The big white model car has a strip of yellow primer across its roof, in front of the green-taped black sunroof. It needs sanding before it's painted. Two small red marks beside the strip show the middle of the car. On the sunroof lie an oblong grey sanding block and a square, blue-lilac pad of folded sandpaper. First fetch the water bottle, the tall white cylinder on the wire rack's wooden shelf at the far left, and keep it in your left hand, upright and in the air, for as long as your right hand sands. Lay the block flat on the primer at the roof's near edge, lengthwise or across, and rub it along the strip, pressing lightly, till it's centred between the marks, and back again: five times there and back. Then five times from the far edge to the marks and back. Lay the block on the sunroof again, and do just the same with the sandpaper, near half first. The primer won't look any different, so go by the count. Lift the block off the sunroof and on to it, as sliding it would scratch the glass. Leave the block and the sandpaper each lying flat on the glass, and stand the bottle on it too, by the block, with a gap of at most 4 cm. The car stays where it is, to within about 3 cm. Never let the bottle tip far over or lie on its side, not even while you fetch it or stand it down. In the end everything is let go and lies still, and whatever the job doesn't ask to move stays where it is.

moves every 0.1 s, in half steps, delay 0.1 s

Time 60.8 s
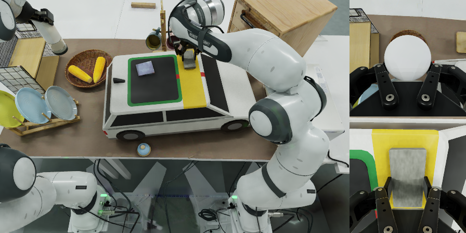C562 R510682428500600498599501511052e570622324 L371633427498582557600500504062e392612275

R489496537505504497490
R491504496507504497490
R496504458507504497490
R498502428507504497490
R500502429507504497490
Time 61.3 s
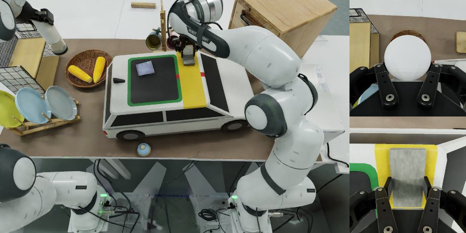C562 R509682428499600497599501511052e569623326 L371633427498582557600500504062e392612275

R505502413507504497490
R510504408507504497490
R512506427507506497490
R515504421509504498490
R516502416509504498490
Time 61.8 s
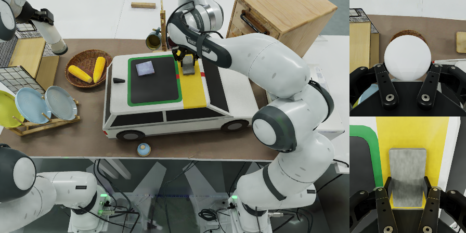C562 R509683412500600496599501510052e570617312 L371633427498582557600500504062e392612275

R514504429509504498490
R516508428509502498490
R514510427511500498490
R514506460508500500490
R514502491509500498490
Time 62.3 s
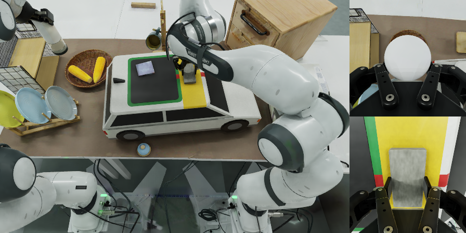C562 R510683402500600497600500509052e570613302 L371633427498582557600500504062e392612275

R509506526508500500490
R502508551506500499490
R500510571506500499490
R497508587506498499490
R496506595506498499490
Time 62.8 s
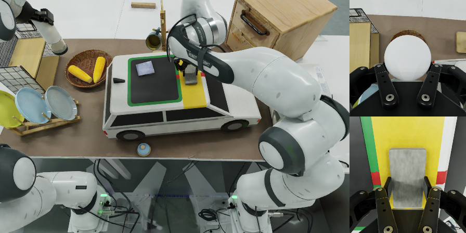C562 R511683406500600498600500509052e571614304 L371633427498582557600500504062e392612275

R493504597506500499490
R491504598506500499490
R490504596
R488504593
R484502593
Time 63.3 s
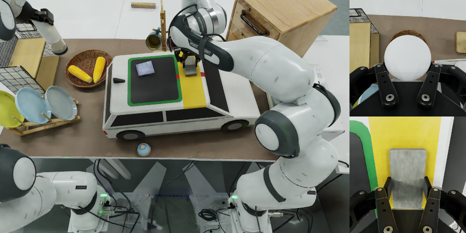C562 R511683417499600498599501510052e571617314 L371633427498582557600500504062e392612275

R484500593
R484500593505502497490
R485500589505504497490
R486504583505504497490
R488512540505504497490
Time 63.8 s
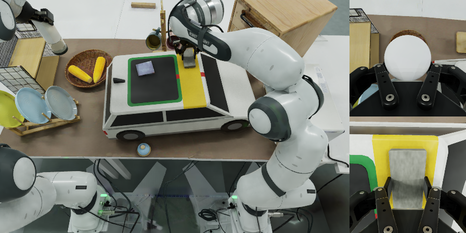C562 R510683428500600498599501511052e570623325 L371633427498582557600500504062e392612275

R491516502507504497490
R494514466507504497490
R498512436507504497490
R498510435505504497490
R503504411505504497490
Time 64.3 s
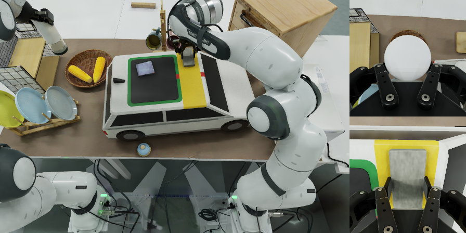C562 R510683427500600498599500511052e570622324 L371633427498582557600500504062e392612275

R504508387504504499490e508440375
R504506387505504497490e506440373
R512506376507504495490
R518506385509502494490
R522508421509504496490
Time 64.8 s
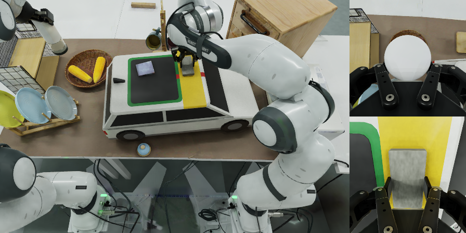C562 R508683411499600496599501511052e570617312 L371633427498582557600500504062e392612275

R524508427509504498490
R524510431508502500490
R519510463508502500490
R518506491509500498490
R512506523509500498490
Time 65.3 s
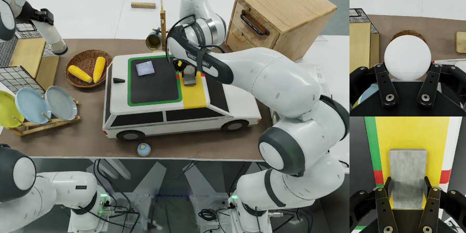C562 R510683401500600497600500509052e570613301 L371633427498582557600500504062e392612275

R507506546506500499490
R506506564506500499490
R502504582506500499490
R500504592506498499490
R496504593506498499490
